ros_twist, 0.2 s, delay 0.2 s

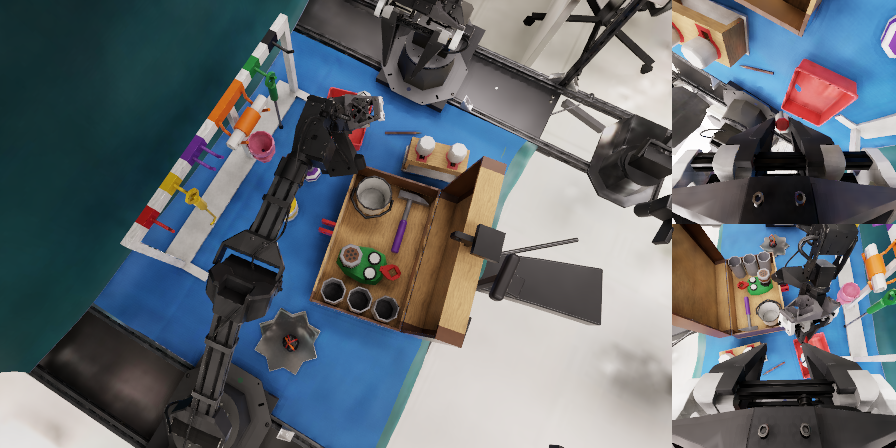R 3 -254 280, -1 70 -71, 100 2 1, 49. L 55 -207 132, -12 -55 -83, 82 42 -40, 17. Camera -118 201 891, 12 -22 -97, -87 -49 0

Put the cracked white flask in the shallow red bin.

right_twist: {linear: {x: 0.000, y: 0.000, z: 0.000}, angular: {x: 0.00, y: 0.00, z: 0.00}}
right_gripper: {position: 0.050}
left_twist: {linear: {x: -0.003, y: 0.000, z: -0.116}, angular: {x: 0.01, y: 0.01, z: 0.01}}
left_gripper: {position: 0.004}
